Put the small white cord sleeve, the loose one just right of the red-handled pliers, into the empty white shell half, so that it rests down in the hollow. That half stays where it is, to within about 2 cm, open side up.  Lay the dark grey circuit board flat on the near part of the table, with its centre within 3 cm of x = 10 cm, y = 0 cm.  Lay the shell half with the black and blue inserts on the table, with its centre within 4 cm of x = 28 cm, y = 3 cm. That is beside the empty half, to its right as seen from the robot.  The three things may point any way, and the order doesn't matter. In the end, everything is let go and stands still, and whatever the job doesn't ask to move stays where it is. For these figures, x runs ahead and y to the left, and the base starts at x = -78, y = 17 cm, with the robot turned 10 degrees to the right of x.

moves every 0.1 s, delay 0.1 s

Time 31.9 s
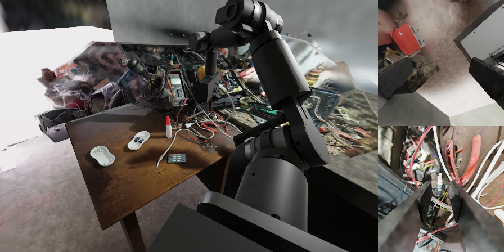C535 R524608436500600500457500410024e547512376 L370630186506600497595496531086e389600148 E438535

R501506500500502500500
R501511500500504500500
R501518500
R501523500500502500500
R501519500
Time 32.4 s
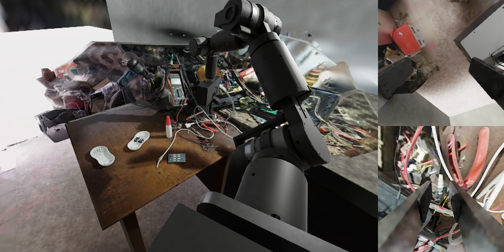C535 R525614436500600500453500412024e546513377 L370630186506600497595496531086e389600148 E438535

R500513500
R500509500
R500507500
R500503500500500500495
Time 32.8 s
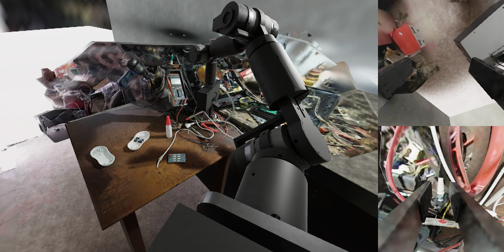C535 R525619437500600500453500412024e546515378 L370630186506600497595496531086e389600148 E438535

R500501500500500500495
R500500500500500500494
R500500500500500500494
R500500500500500500494
